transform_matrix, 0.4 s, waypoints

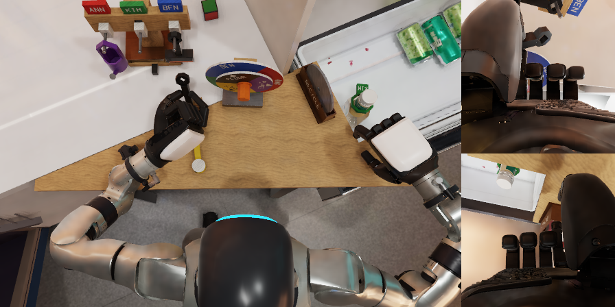R 244 -257 78, 16 57 -81, 73 48 49, 36, tips -65 74 187, -70 128 192, -56 85 122, -74 95 116, -93 101 109. L 352 119 105, 96 -23 -16, 17 94 -31, 15, tips -24 -78 193, -25 -114 197, -29 -83 134, -49 -87 131, -70 -93 128. Camera 81 27 878, 18 0 -98, -1 -100 0
right matrix: -0.664 0.730 0.163 0.244 0.668 0.480 0.568 -0.257 0.337 0.486 -0.807 0.078; gripper: 0.036; thumb: -0.065 0.074 0.187; index: -0.070 0.128 0.192; middle: -0.056 0.085 0.122; ring: -0.074 0.095 0.116; little: -0.093 0.101 0.109
left matrix: -0.222 0.170 0.960 0.352 -0.270 0.935 -0.228 0.119 -0.937 -0.310 -0.162 0.105; gripper: 0.015; thumb: -0.024 -0.078 0.193; index: -0.025 -0.114 0.197; middle: -0.029 -0.083 0.134; ring: -0.049 -0.087 0.131; little: -0.070 -0.093 0.128

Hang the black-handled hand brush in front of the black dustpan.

right matrix: -0.663 0.730 0.162 0.244 0.668 0.480 0.568 -0.257 0.337 0.485 -0.807 0.077; thumb: -0.065 0.075 0.187
left matrix: -0.077 0.203 0.976 0.373 -0.172 0.962 -0.214 0.136 -0.982 -0.184 -0.039 0.126; gripper: 0.000; thumb: -0.024 -0.077 0.193; index: -0.025 -0.115 0.198
